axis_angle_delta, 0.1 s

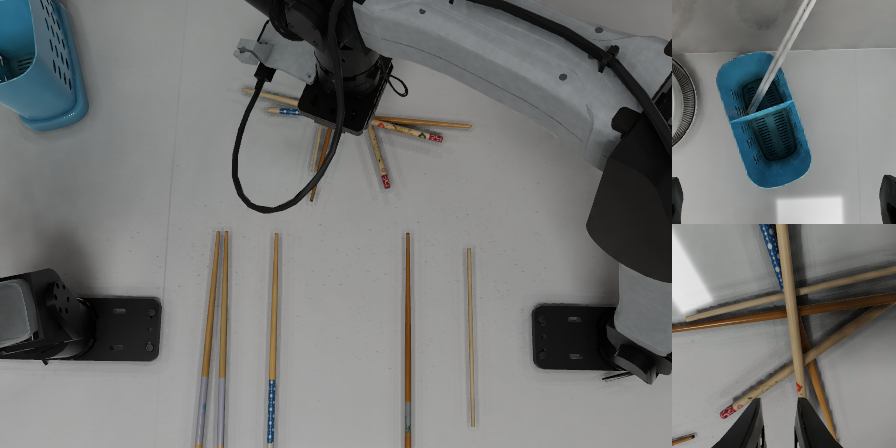R 238 -1 86, 0 -3 -100, 93 -36 2, 18. L 278 352 294, 45 -2 -89, -2 -100 1, 98. Camera -2 6 712, 18 1 -98, 2 -100 -1

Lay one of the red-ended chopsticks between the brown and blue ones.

right position: 1.2 0.3 -0.9; rotation: 0.01 0.16 0.99 6.0; gripper: 1.8
left position: 0.0 0.0 0.0
